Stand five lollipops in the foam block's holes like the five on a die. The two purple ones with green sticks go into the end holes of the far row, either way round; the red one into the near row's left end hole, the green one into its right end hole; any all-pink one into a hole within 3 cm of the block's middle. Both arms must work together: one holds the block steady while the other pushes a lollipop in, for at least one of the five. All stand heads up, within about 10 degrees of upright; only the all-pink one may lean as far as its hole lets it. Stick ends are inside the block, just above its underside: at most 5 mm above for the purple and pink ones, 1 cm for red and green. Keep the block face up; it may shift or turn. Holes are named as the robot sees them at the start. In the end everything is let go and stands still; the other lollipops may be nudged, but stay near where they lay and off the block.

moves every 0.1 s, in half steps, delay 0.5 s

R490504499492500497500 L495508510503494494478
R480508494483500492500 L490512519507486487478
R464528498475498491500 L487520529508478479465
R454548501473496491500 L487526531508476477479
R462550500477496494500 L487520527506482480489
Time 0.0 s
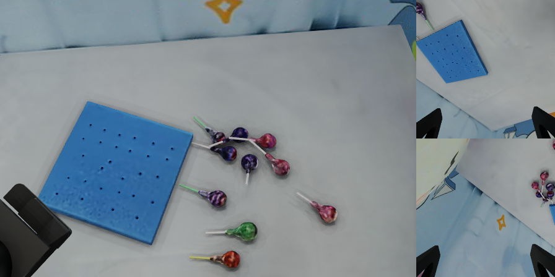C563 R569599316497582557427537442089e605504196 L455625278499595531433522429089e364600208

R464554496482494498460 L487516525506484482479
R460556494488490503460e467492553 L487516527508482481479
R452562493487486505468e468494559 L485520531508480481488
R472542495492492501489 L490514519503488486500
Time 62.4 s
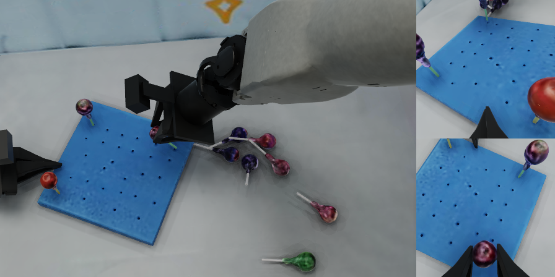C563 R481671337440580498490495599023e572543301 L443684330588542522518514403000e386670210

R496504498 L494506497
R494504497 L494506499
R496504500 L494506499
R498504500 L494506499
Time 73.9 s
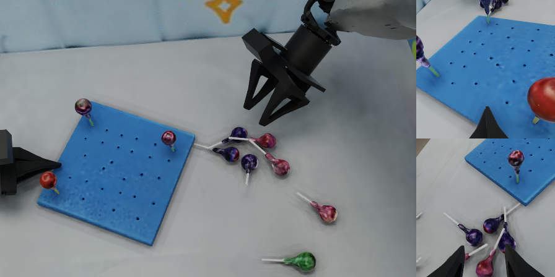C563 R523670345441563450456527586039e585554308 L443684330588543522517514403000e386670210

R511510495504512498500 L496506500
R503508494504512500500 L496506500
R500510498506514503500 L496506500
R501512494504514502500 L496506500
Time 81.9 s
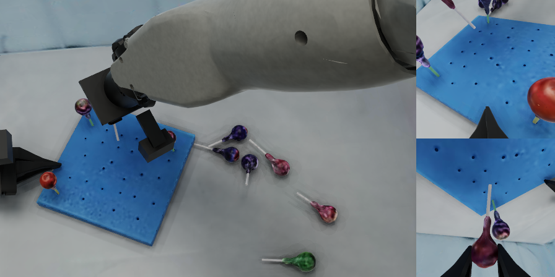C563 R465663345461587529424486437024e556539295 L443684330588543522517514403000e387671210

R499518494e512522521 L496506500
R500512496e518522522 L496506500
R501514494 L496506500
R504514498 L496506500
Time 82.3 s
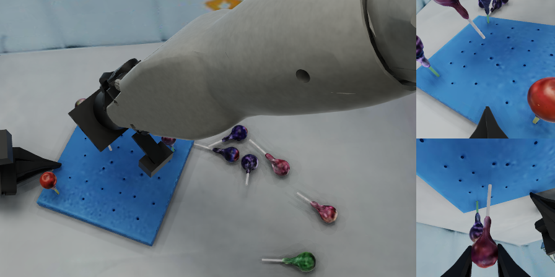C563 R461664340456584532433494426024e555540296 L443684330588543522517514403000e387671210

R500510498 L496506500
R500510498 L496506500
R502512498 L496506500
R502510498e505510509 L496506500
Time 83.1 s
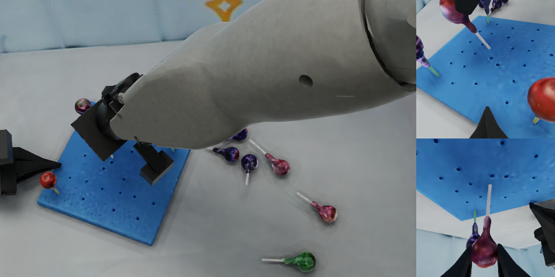C563 R460668338456584532434494426024e556543299 L443684330588543522517514403000e387671210

L496504500
L496506500
L496506500
L496506500
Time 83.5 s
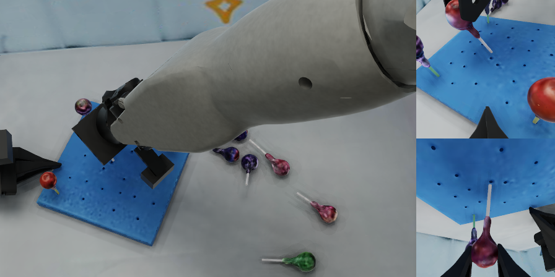C563 R460669338456584532434494425024e556545300 L443684330588543522517514403000e387671210

R496504498 L496506500
R492508497 L496506500
R492508495 L496506500
R496508496 L496506498
R496508498 L496506500
R498508498 L496506500
R500510498 L496506498
R500508500 L496504500
R498506502 L496506500
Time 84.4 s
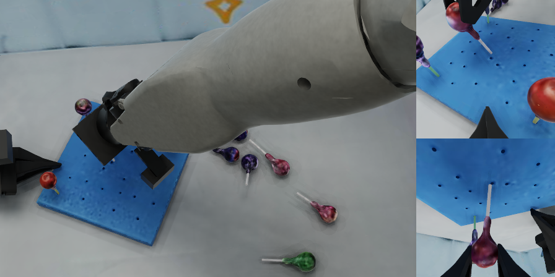C563 R460670338457584533433495426024e556545300 L443684330588543522517514403000e387671210

R498506502 L496506500
R498504502 L496506500
R500504502 L496506500
L496504500
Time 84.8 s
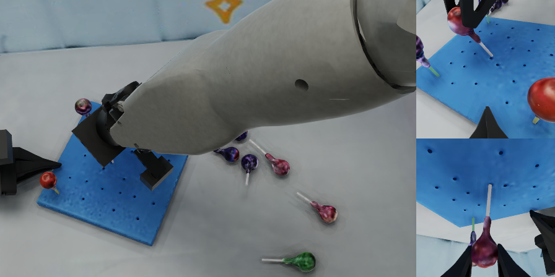C563 R460671338456584532433494426024e556546300 L443684330588543522517514403000e387671210

L496506500
L496506500
L496506500
L496506500
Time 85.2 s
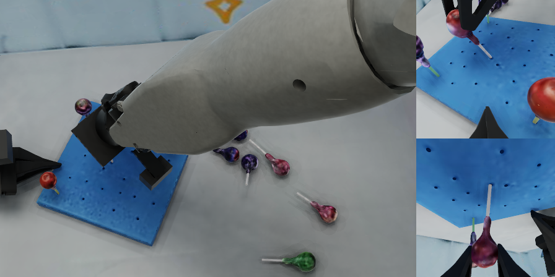C563 R459671338456584532434494425024e555546301 L443684330588543522517514403000e387671210

L496506500
L496506498
R500502500 L496506500
R500506500 L496504500
R502504498504500502490 L496506498
R502502496508500505490 L496506500
R503498494513500507490 L496506500
R505500490517500508490 L496506498
R505500488520500506490 L496504500
R505500488518500506490 L496506500
R505500488518500506490e498502502 L496506498
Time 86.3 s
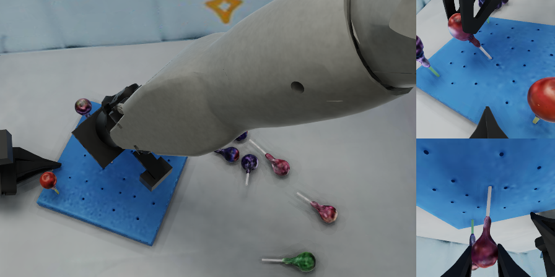C563 R459672338455583534434495425024e555546301 L443684330588543522517514403000e387671210

R505500488515498508490e502506504 L496506498
R507502489515500508490 L496504500
R505502486515500508490 L496506498
R505502486518500506490 L496506500
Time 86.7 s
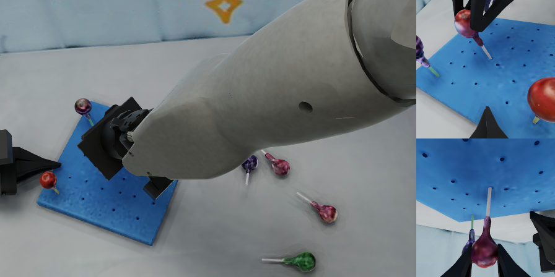C563 R460671336451575544434501425024e554546300 L443684330588543522518514403000e387671210

R505504486516498506490 L496506498
R505510490510498503490e499516510 L496506498
R505512492e508520517 L496506498
R502510496 L496506498
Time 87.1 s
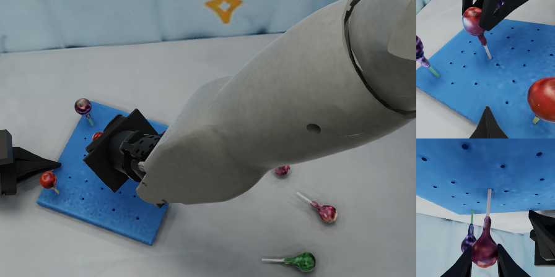C563 R461671334447567552434506425024e552546300 L443684330588543522518514403000e387671210

R502504498 L496506498
L496506500
L496506498
L496506498
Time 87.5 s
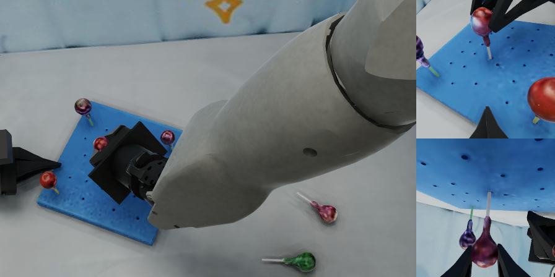C563 R461673333444560557435511425024e550547300 L443684330588543522518514403000e387671210

L496504500
L496506500
L496506498
R500500498500502500519 L496506498
R500500498500502500519 L496506498
R500500500500500500515 L496506498
L496506498
L496506500
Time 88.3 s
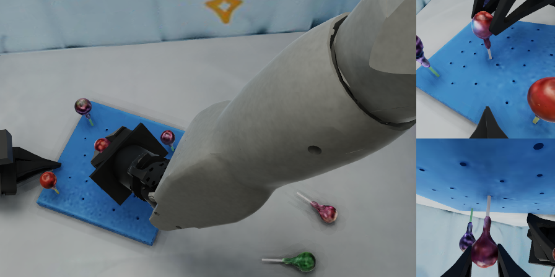C563 R461673333444560557435511425024e551549301 L443684330588543522518514403000e387671210

L496506500
L496506498
L496506498
L496506498
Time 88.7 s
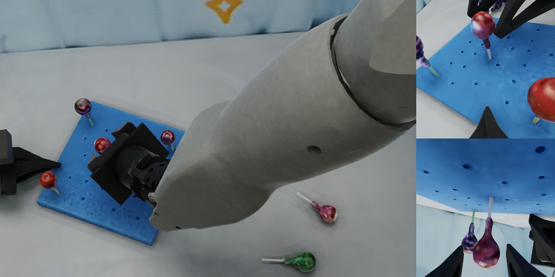C563 R462673333445561558434511426042e552548301 L443684330588543522518514403000e387671210

L496506498
L496506498
L496506498
L496506498
L496506498
L498506498
R511490491501492506500 L496506498
R524478484503486510500 L496504500
R551480475501482508500 L496506500
R565480476502482504500 L496506498
R563484474500484502500 L496506498
R561490472496486500500e557476494 L496506500
R563494470494486495500e559476492 L496506498
R565496472494488495500 L496506498
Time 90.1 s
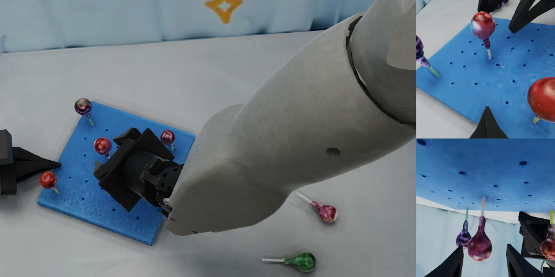C563 R466671329437558552441509420042e556547301 L443684330588543522518514403000e387671210

R569498475493490491500 L496506500
R563498470491490489500 L496506498
R561498472493490489500 L496506498
R563500472493492491500 L496506500
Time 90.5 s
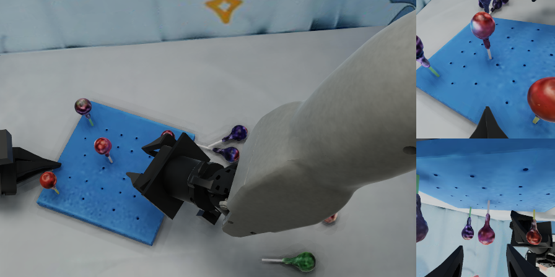C563 R478670323432559543451507413042e566541299 L443684330588543522518514403000e387671210

R565504468491492489500 L496506498
R561504468491492487500 L496506498
R561502470493492487500 L496506498
R561502468493492487500 L496506498
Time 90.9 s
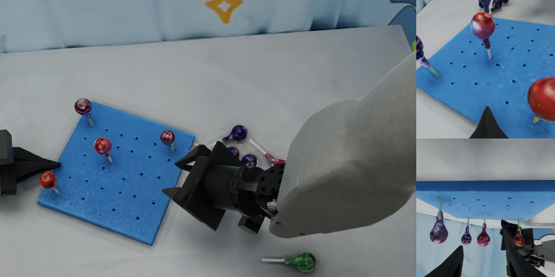C563 R492670317433566535458505409042e574536296 L443684330588543522518514403000e387671210

R561504468491494487500 L496506498
R559506468491494487500 L496506498
R563506468491492485500 L496506498
R561506468491494485500 L496506498
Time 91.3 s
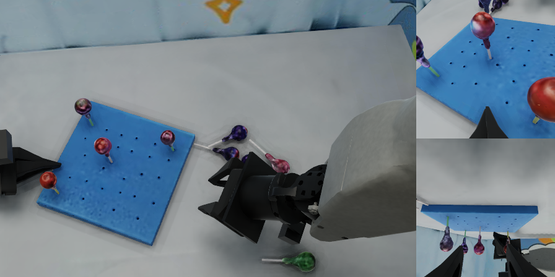C563 R504672311437573527464503407042e580532292 L443684330588543522518514403000e387671210

R559506468493494487500 L496506500
R558508466493494487500 L496506498
R556510467493494487500 L496506498
R534504479497496492500 L496506500
